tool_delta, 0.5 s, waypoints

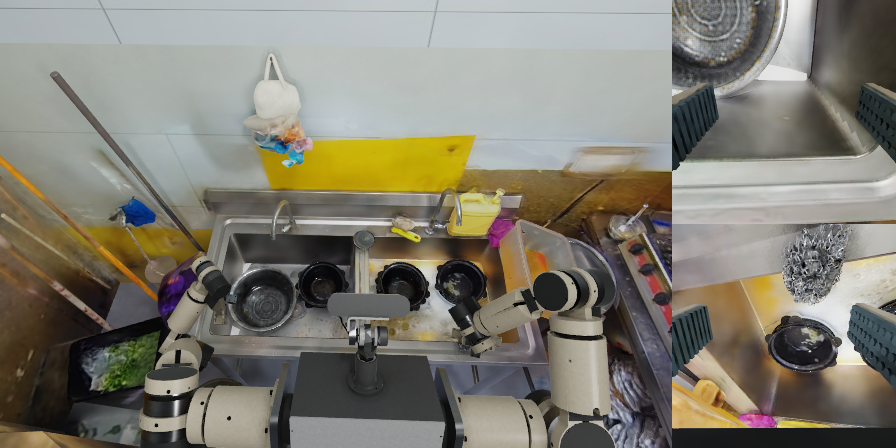R 431 1197 373, 27 90 35, -95 18 27, 76. L -389 1253 478, -1 100 -6, 0 -6 -100, 76. Camera 1269, -1 83 56, 100 1 0

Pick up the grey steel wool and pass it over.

R522515489481516509500
